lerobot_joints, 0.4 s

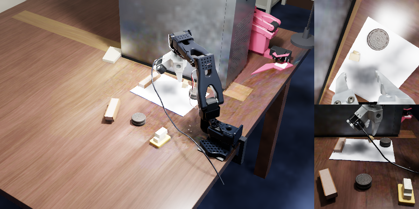R joints 31 22 -23 85 -25, 206 -149 64, -2 -12 -99, -46 88 -10, 45. Camera -382 822 833, 45 -65 -62, -82 -57 0
{"j1.pos": 31.0, "j2.pos": 22.4, "j3.pos": -23.3, "j4.pos": 84.8, "j5.pos": -25.0, "grip.pos": 38}

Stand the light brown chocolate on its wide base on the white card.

{"j1.pos": 33.8, "j2.pos": 29.7, "j3.pos": -32.2, "j4.pos": 87.1, "j5.pos": -26.1, "grip.pos": 37}
